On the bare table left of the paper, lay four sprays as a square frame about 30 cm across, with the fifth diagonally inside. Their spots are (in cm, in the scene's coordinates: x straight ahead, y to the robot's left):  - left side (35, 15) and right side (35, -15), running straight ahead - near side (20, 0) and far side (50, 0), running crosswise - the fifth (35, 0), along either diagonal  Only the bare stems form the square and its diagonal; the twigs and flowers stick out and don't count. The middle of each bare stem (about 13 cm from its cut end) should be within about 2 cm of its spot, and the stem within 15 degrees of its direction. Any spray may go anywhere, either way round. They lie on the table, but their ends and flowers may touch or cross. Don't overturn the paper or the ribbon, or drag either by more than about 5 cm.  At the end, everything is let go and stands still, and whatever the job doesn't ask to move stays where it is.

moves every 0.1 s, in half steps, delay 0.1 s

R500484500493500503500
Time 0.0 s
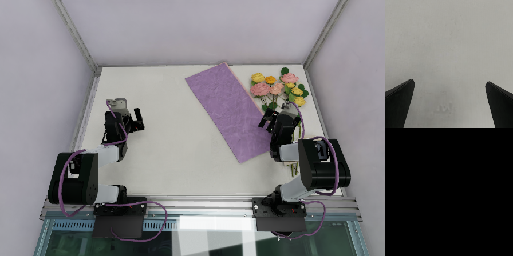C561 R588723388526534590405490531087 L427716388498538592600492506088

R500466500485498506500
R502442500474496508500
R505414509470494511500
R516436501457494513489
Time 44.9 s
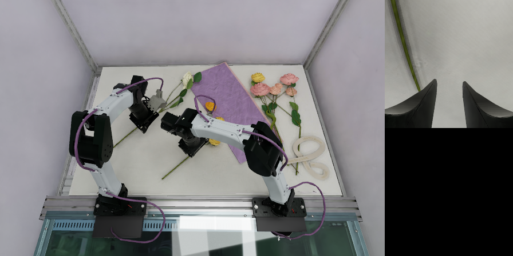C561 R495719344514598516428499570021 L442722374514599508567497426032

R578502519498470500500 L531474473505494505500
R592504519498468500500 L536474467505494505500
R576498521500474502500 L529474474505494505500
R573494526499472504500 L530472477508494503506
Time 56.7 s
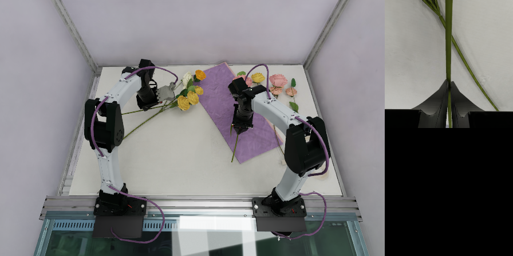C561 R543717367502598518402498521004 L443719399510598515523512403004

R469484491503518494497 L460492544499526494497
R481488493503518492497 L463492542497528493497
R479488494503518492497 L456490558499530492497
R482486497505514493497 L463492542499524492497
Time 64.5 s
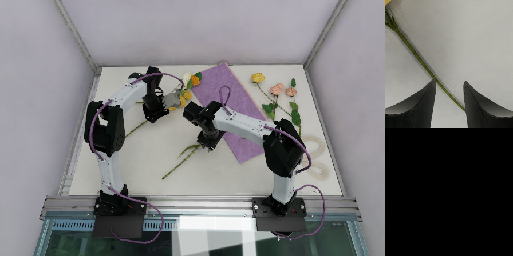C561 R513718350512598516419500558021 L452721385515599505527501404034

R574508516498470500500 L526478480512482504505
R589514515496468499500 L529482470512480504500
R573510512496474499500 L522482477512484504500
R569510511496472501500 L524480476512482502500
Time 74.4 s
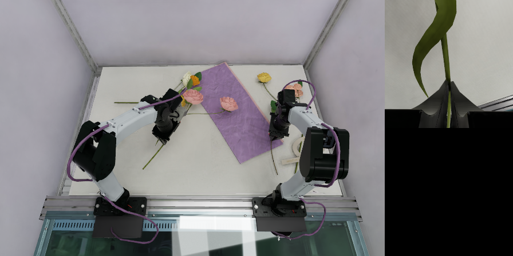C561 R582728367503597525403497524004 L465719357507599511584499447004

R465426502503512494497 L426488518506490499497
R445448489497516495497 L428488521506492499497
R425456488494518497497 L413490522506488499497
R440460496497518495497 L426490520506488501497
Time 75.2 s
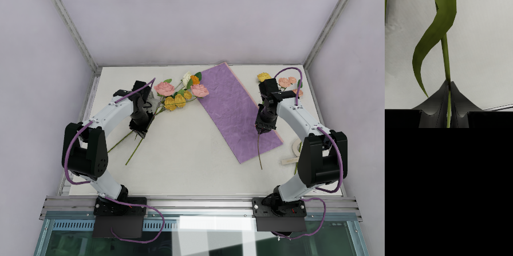C561 R563715367504597523405497532004 L440719365505599512593499464004

R439492498497526495497 L429488523506490501497
R439488500497526493497 L431488525506492501497
R427488502499526494497 L418488533506488501497
R439488502499522494497 L430490533506490501497
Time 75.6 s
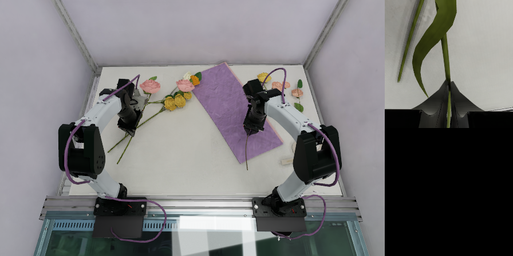C561 R553716366505598520407497538004 L430718367504599513596500471004

R449490500499522494497 L432492533504490501497
R457488501499524494497 L432494531504492501497
R451488502501522494497 L419492537504488501497
R459490501501518494497 L428492531504488501497
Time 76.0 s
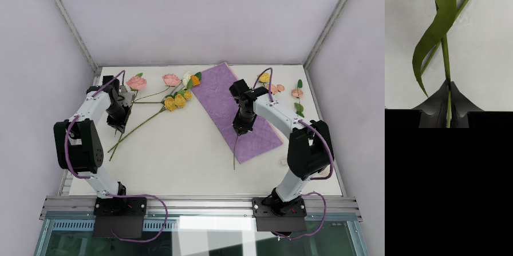C561 R544716365506598518410498544004 L419718371503599514598500479004

R469490503501516492497 L430494529504490501497
R477490504501516492497 L430494529504490501497
R475490504501514492497 L418492533502486500497
R479490503503512492497 L428492531504488501497
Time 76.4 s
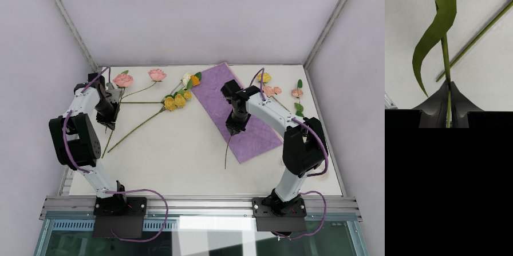C561 R537716365506598517413497549004 L406718376502599514599500489004

R489490502503508492497 L433508527504490503497
R497490504503508492497 L437522524502490500497
R503490505503506492497 L430534529502490500497
R503490507503504492497 L440526531504492503497
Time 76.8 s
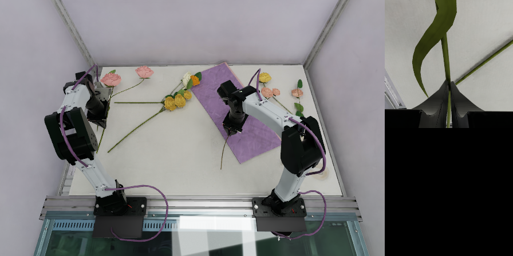C561 R535716365506598516414497551004 L397721378502599513600499495004

R503490507503504492497 L457532527508496503497
R503490507503504492497 L477532527512500504497
R503490507503504492497 L482536525511502506497
R503490507503504492497 L485544518508500503497
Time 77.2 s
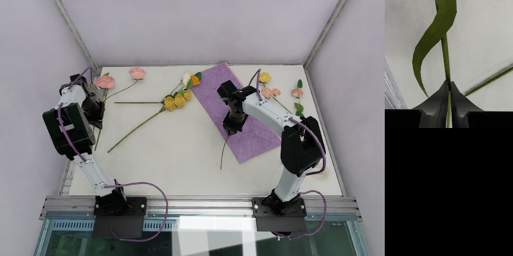C561 R535716365506598516414497551004 L391726380501599514600499499004

R503490507503504492497 L486544510
R501490504503502492497 L489538506
R502496500501502494497 L489530506
L491528505
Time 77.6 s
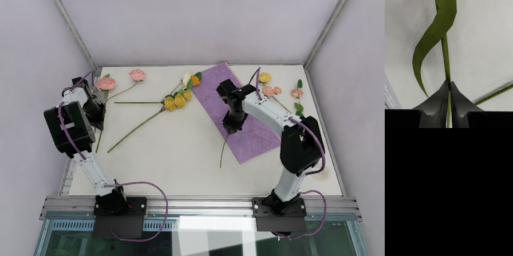C561 R535714365509598518415498552004 L391731381501599514600499500004

L491528505
L493530505
L493530503
L493522503
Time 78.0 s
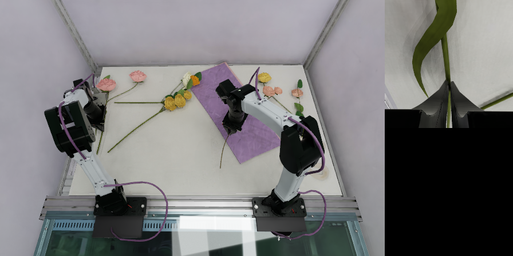C561 R536714365510598517415499552004 L391734381501599514600499500004

L493516503
L493510503
L493510503
L494510501
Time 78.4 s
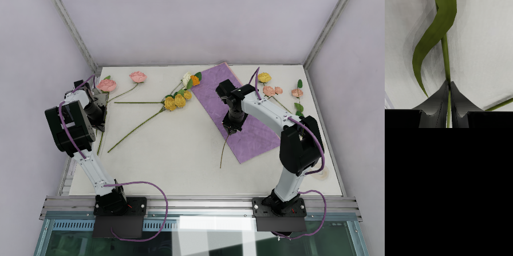C561 R536714365510598517415500553004 L391735381500599514600500500004

L494510501
L494510501
L494510499
L494510499
L494510499
L494510501
L494510499
L496508499
L496506499
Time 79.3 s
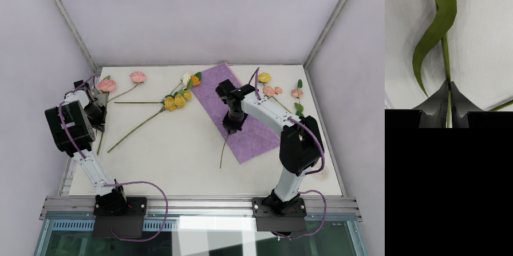C561 R536714365510598517415500552004 L390736381500599515600500500004

L496506501
L496504501
L496504501
L496504501
L496504501
L498504502
L498504500
L498504500
L498504498
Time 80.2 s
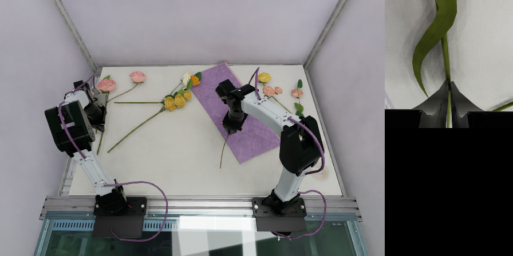C561 R536714365510598517415500552004 L390736382500599515600500500004

hold
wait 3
R485502495500504500497 L500502500500500500525
R469506489500510500497 L500502500500500500525
R445512479500518500497 L500482500500500500522
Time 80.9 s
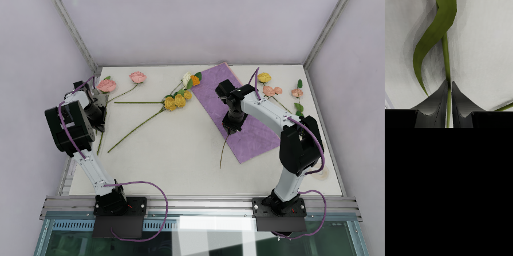C561 R535715365510598517415499553004 L390736381500599515600500499016

R428516470500524500497 L500464500
R435516473500526498497 L500456500
R434516473500532498497 L506430499502502500500
R435516473502536498497 L512404502504504503500
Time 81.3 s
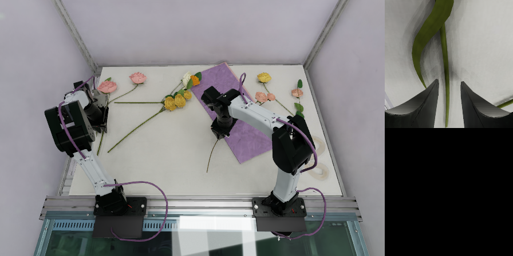C561 R522717360511598516419500559004 L390735380501599513600499499028

R436516471500536498497 L516388501506504503500
R430516468500536498497 L535394498508510503500
R428516468500538498497 L555412489508514503500
R432516469500538498497 L568434481506518503500
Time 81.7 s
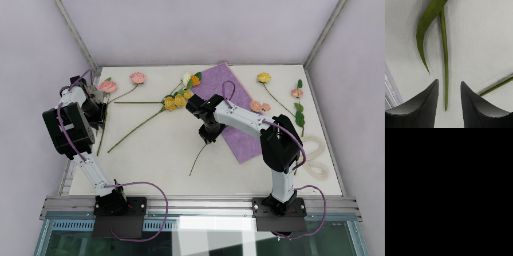C561 R509720355513598515428499569004 L392725380500599515600500498028

R434526467498538498497 L580454471502520500500
R438534468498538498497 L581468463500520500500
R448534471498534498497 L571472465500516500500
R465550478498528498497 L576472468502516500506
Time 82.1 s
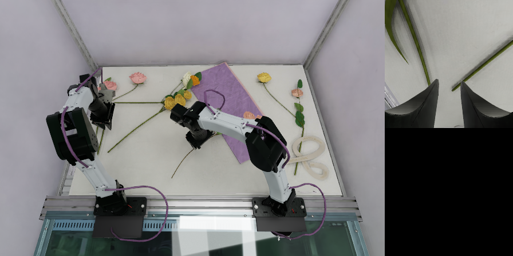C561 R497724351515598514438498579004 L404723376502599514599499487028

R479560482496522497497 L582470469504518501506
R491552492498516500497 L567472475504514501500
R497554495498510500497 L571472475506514501500
R503554494498506500497 L573474476506512501500
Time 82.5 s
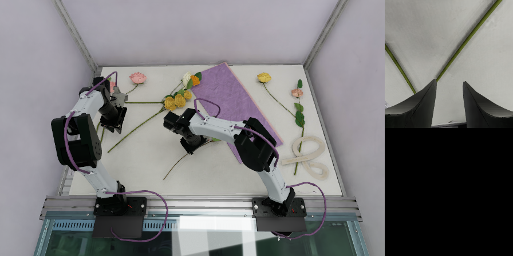C561 R494730350517598513444499583004 L414722372504599513597499476033

R506544491 L561478476504508501500
R508536491496502499519 L571476475506510501500
R508524491496502499519 L575474476508510501500
R510516491496502499516 L561478476506508501500
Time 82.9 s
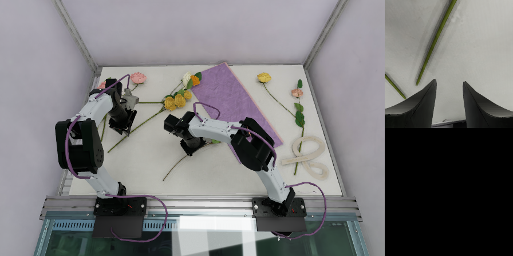C561 R493734350516598513445498584021 L425721367506599512595498467033

R512492490494502497500 L567476477508510501506
R512470488494502497500 L569476477508510503506
R514466488494502497500 L556480479506506503500
R522442491496500497500 L558478479506506503500
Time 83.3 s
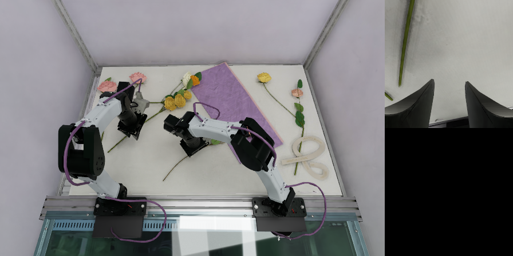C561 R493733350517598513446498584022 L434720364507599512591498460038

R534424493497498495500 L552480478506506503500
R541404495 L555480475506506503500
R564410504501494496500 L559480473506508503500
R589428511505488495500 L559478475506508501500
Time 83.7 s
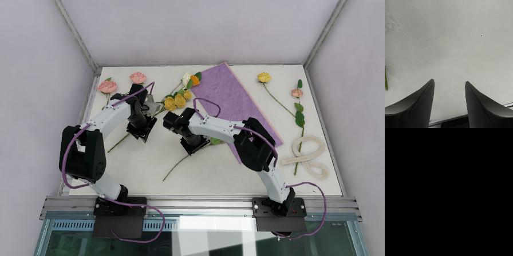C561 R495725349518598512445499583022 L445720361508599511587498451038

R615454517506484491500 L555480475506506501500
R605478513502486488500 L540480478506502503500
R597488516504484488500 L542480479506502503505
R590492519506482491500 L542480479506504503505
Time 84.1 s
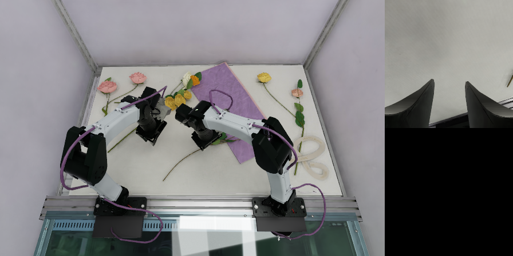C561 R508720352520597515442500581022 L453720357509599511584498446039

R602494519508480489500 L548480478506506503500
R586488520509482493500 L542480481506504503500
R585484526511482494500 L541478482506504501500
R587488524511480494500 L543478485506504501500
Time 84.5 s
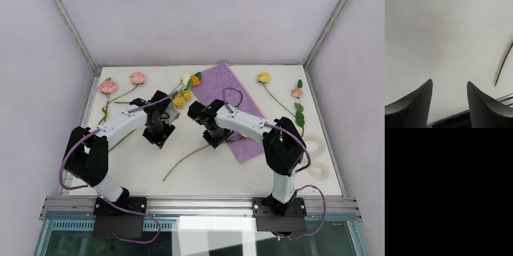C561 R520719354523596518437501577022 L460719354510599510580498440043

R600492522510480491500 L554478482508506501500
R588492521507482493500 L547478487508504503500
R586490522509482493500 L550476490508504501500
R586492522511478492500 L550476494508504501500
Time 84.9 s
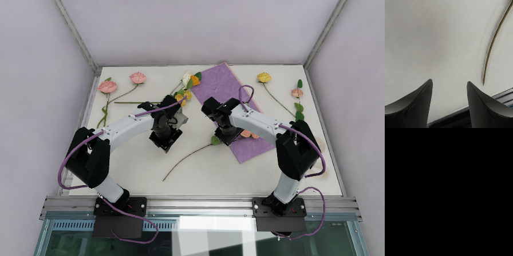C561 R532718357524594522432500574022 L468719349511599509576498435043

R600496520512478490500 L556478491506506503500
R586494520510482491500 L546482493506504503500
R583492524511482492500 L548484490504504503506
R585496524511480492500 L549484488504504503506
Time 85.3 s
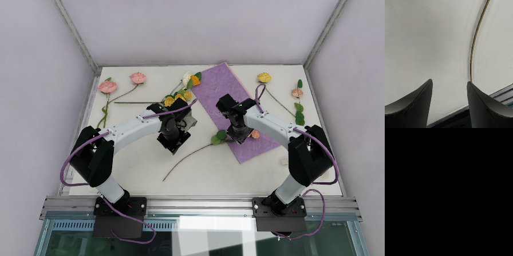C561 R544718359526593526428501570022 L474719347512599509572498431043

R598500522512478490500 L559484487506506503505
R584496518510482491500 L550484490506506503500
R582494522511480492500 L544498489506504503500
R583494524511478492500 L535512494506502501500
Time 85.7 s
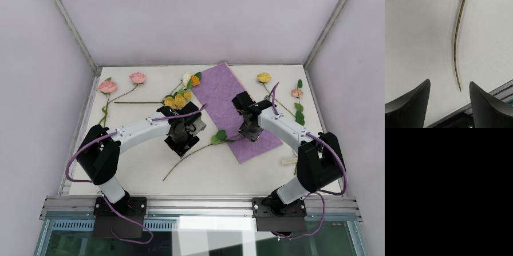C561 R556718362526592530424500565022 L482719344512599508568498426049

R595500524512476490500 L539524496506502501500
R580498519511480492500 L536520500508500499500
R573496522513478494500 L528524501506500499500
R575496524513476494500 L516524503506496501500
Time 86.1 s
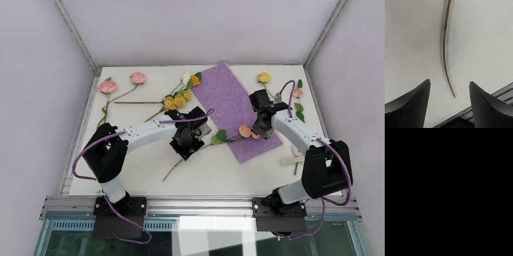C561 R570717365528589535420501560022 L487723343512599508565498424049

R585498526513474496500 L507530505506494501500
R571498522511478498500 L506528503506496503500
R565498523512474498500 L503518505506496501500
R565498525514474498500 L505506505506496501500
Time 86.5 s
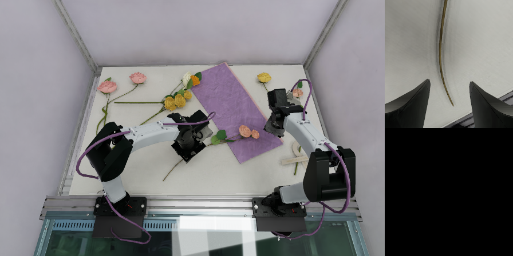C561 R583717367529587539417502556022 L487727343512599507565498424049

R577498527514472498500 L505500505506496501500
R565496525514478498500 L504498503506496501500
R564494531517474497500 L504498503506496501500
R566496531517472497500 L502498502506496503500
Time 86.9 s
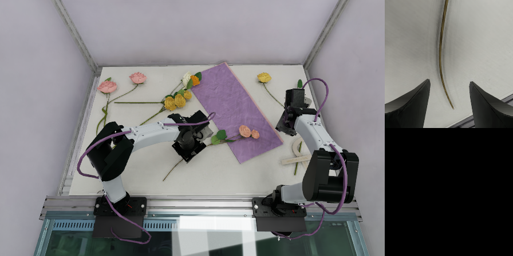C561 R594717370527586543414502551022 L488727343513599508565498424049

R578496531519472497500 L502498502506496503500
R566498527517476497500 L500498502506496503500
R562504530515474496500 L500496502506494503500
R564508533515472496500 L500498502506494503500
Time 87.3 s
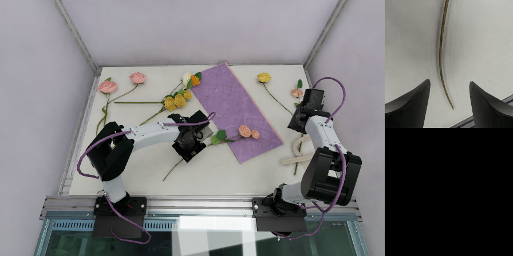C561 R605716371527583549412501547022 L488728343513599508565498424049

R577510537517470497500 L500498502506494503500
R567502533517476497500 L500498502504496503500
R554506539519476495500 L500498502504496503500
R540508543521476495500 L500496502504496503500
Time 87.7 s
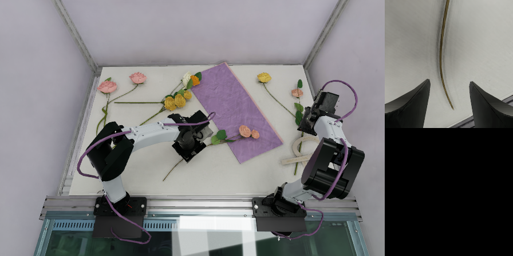C561 R616720372523584550409501541022 L488728343512599509565498424049

R537512545523478496500 L502496500504496503500
R539514537521484495500 L502498500504496503500
R529510531519486495500 L502498500504496503500
R516512525517488497500 L502496500504496503500
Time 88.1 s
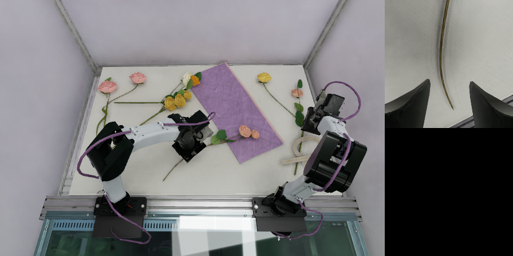C561 R621723375521581554407500536022 L488728343512599509565498424049

R507514519514488498500 L502496500504496503500
R504518513511490498500 L502498500504496503500
R503522509510492500500 L500498500504496503500
R503524509508494499500 L502496500504496503500
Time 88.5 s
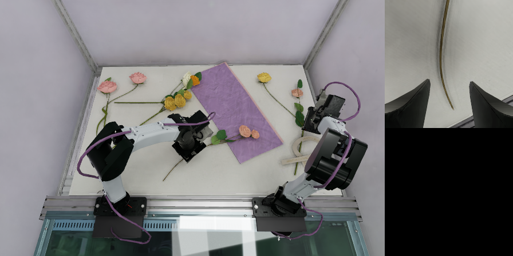C561 R622725377520580557406500533022 L488728343512599509565498424049

R503524509510494500500 L500498500504496503500
R503518509510494500500 L502498500504496503500
R503512507510494500500 L500496502504496503500
R503504507510494500500 L502496500504496503500
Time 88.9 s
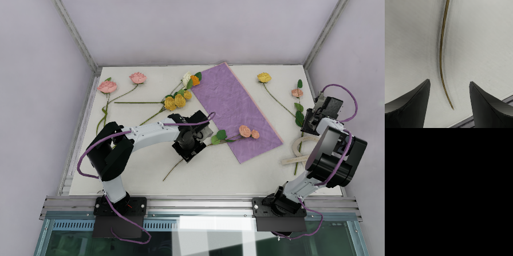C561 R622728377520580557406500533022 L488728343512599509565498424049

R501502506510494500500 L502496500504496503500
R501504504508494499500
R499504504508494499500 L502496500504496503500
R499504504508494499500 L500496502504496503500
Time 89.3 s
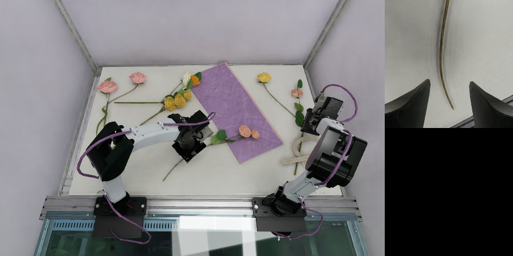C561 R622728378520579557406500533022 L488728343512599509566498424049

R499504504508494499500 L500498502
R499504504508494499500
R501504504508494499500
R499504504508494499500
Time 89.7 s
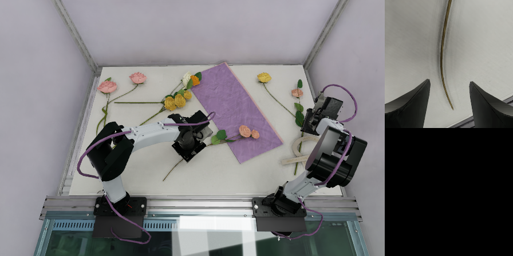C561 R622728378520579558406500533022 L487728343512599509566499425049

R499504504508494499500
R499504504508494499500
R499504504508494501500
R499502504508494499500
R501502504506494501500
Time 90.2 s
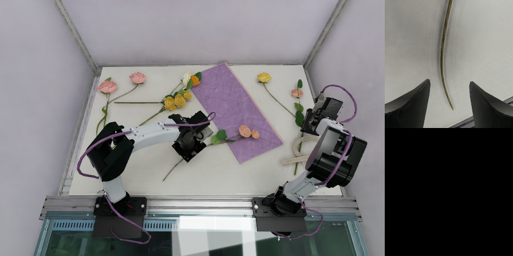C561 R622729377520579558405500533022 L488728343511599510567500425049

R501500504506496499500
R503498505506496499500
R503498505506496499500
R503498505506496499500
R501498504506496499500
R501498504506496499500
R501498504506496501500
R503498505506496499500
R501498504506496501500
R501498504506496499500
R501508504506496501500 L493512505500506500478
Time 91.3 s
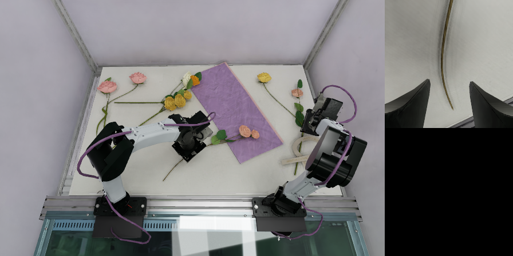C561 R622729377519579558405500532022 L487728343511599510567500426049

R501518504506496499500 L484524510500512500478
R501528504506496501500 L480542509500512500484
R501536504506498501500 L481556505500512500500
R503534507506498501500 L483562505500508500500
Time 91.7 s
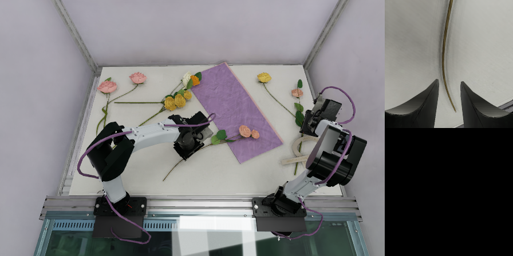C561 R622732377519579558405500532022 L486730344511599510564501423027

R505528507508498499500 L491560507500506498500
R505522509509498497500 L498550510501506496500
R505518509509498497500 L499544508501504496500
R503514507508498499500 L497536508
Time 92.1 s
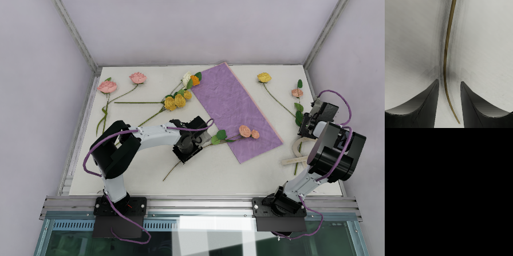C561 R622736378519579558405500532022 L486736344510599510563501422027

R500518502 L495530505
R497518495502498502478 L493526503500502498473
R495518493500498502478 L493526503500502498473
R493518491499498504487 L491526505502502498482
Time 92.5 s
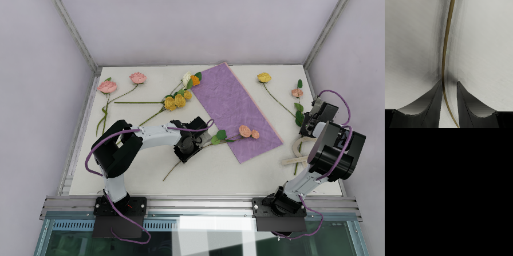C561 R623736379521577561405501532009 L486737344512599509563500422012

R493518491 L487526506
R493518491 L487526506
R493518491 L487526506
R493516491 L487524506
R493512491 L487522506
R493494491506498503497 L487496506
R493476493512498500497 L487472506
R479474492514506498497 L483442505502504500496
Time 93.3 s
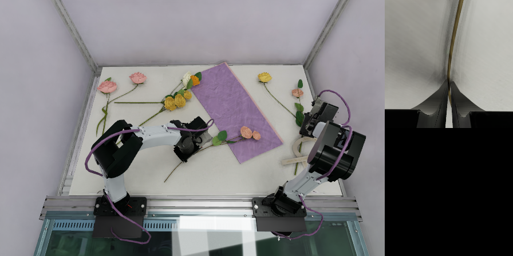C561 R623736379521576561405501532004 L487737343512599509563499422005

R464472494514516498497 L481414507
R459468503515524496497 L482388511504506499496
R469470513515522496497 L486406512505506497496
R472468512515526496497 L456426507502514498496
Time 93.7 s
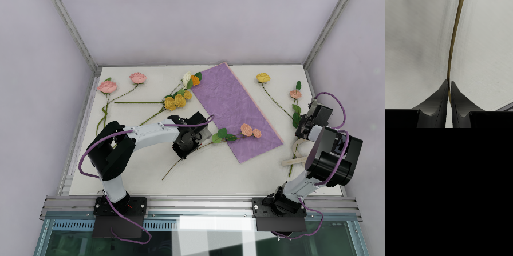C561 R617735377523576561407500535004 L486728344512599509562500422005

R474468508515534496497 L427446500500522502496
R465468504513538496497 L405448499500528502496
R473468506513530496497 L422460495500524500496
R488450502511524498497 L419476489498530500496
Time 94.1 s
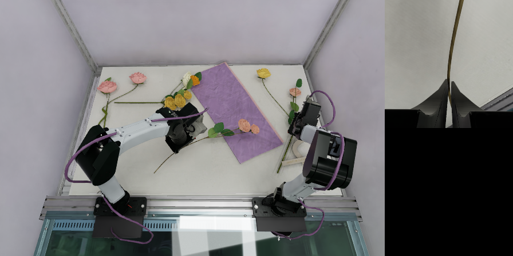C561 R611732379530574560411500545004 L478719347512599511558502418005

R499432496506518499497 L415494486494536501496
R496410499506514499497 L401504486494540501496
R494408509509508497497 L417502486494534499496
R473418514509502497497 L423498489496538497496
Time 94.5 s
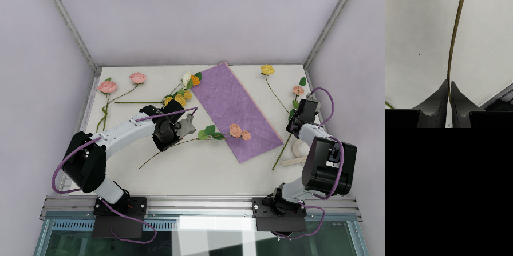C561 R609723379535573559414500551004 L463717347512599509547502412005

R454438507504498501497 L423498489497540495496
R437448504502494502497 L409502489497542495496
R448450506 L423502485497536495496
R446456509508496501497 L426502484497540495496
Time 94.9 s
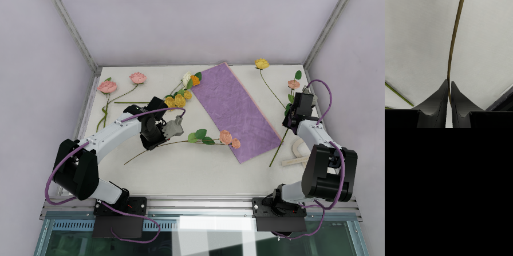C561 R601718379532574559412500547004 L453717348513599508537503407005

R440464510508494501497 L428504484495544495496
R423472512508492503497 L413506486495544495496
R437472512508494501497 L428506484495538495496
R437468516510494502497 L434520481495540495496
